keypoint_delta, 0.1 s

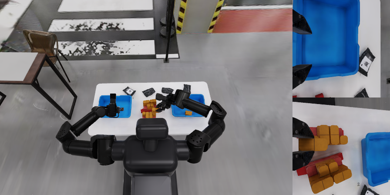R 71 1260 640, -51 86 5, 8 0 100, 25. L -274 1254 643, 0 87 50, 100 0 0, 61. Camera 1437, -2 86 52, 100 2 0

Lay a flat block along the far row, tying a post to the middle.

R488499496502500522496500472 L500500500496500500505500500
